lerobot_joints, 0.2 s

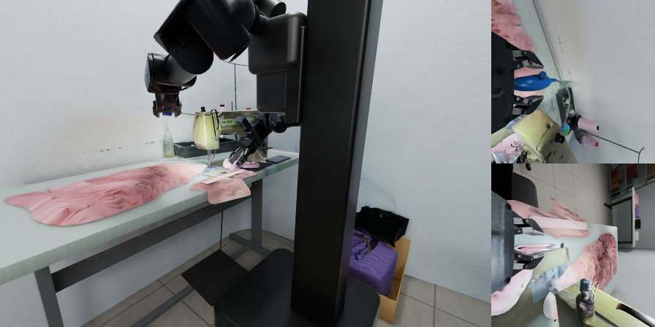R joints 30 -15 35 -117 37 22 47, 158 61 47, 11 74 -67, 99 -14 1, 42. L joints 61 44 31 -144 44 21 -9, 323 279 260, 79 -43 -44, -47 -88 0, 60. Camera -513 804 298, 61 -75 -25, -77 -64 0
{"right_j1.pos": 30.2, "right_j2.pos": -15.4, "right_j3.pos": 35.5, "right_j4.pos": -117.1, "right_j5.pos": 37.0, "right_j6.pos": 21.9, "right_j7.pos": 47.1, "right_grip.pos": 39, "left_j1.pos": 61.2, "left_j2.pos": 44.3, "left_j3.pos": 31.4, "left_j4.pos": -143.6, "left_j5.pos": 43.7, "left_j6.pos": 21.1, "left_j7.pos": -9.0, "left_grip.pos": 56}

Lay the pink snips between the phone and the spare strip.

{"right_j1.pos": 24.8, "right_j2.pos": -15.4, "right_j3.pos": 39.2, "right_j4.pos": -111.3, "right_j5.pos": 33.6, "right_j6.pos": 22.3, "right_j7.pos": 42.9, "right_grip.pos": 38, "left_j1.pos": 61.2, "left_j2.pos": 44.3, "left_j3.pos": 31.4, "left_j4.pos": -143.6, "left_j5.pos": 43.7, "left_j6.pos": 21.1, "left_j7.pos": -9.0, "left_grip.pos": 56}
